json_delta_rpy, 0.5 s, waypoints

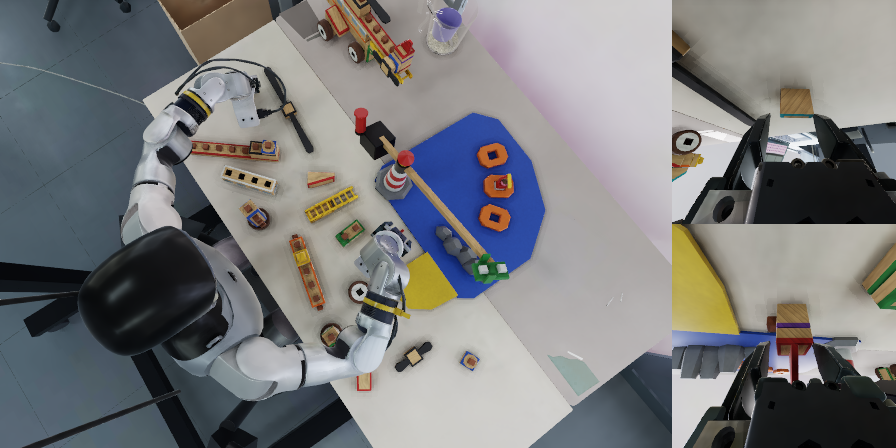R 372 -115 43, 52 5 -86, -7 100 2, 47. L 315 400 28, 23 43 -87, -88 47 0, 47. Camera 177 -135 900, 11 15 -98, 78 -63 0

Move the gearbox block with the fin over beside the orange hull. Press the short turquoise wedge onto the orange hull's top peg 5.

{"right": {"position": {"x": 4.1, "y": -0.4, "z": -8.3}, "rotation": {"roll": -0.4, "pitch": 0.2, "yaw": 0.3}}, "left": {"position": {"x": -0.6, "y": 3.8, "z": -9.5}, "rotation": {"roll": 0.4, "pitch": 0.6, "yaw": -0.4}}}
